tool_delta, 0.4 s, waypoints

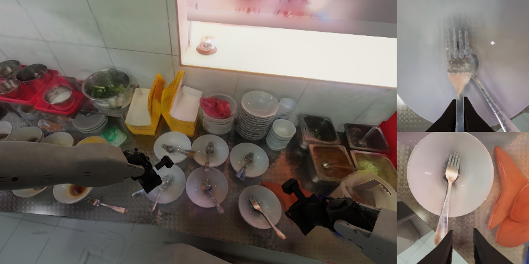R 304 664 169, -18 94 29, 83 -1 56, 21. L -170 751 297, 11 99 8, 63 0 -78, 8. Base. Head 21 53. Camera 834, 1 80 60, 100 -1 0

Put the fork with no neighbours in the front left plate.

R500500500500500500501 L504500513500500500492
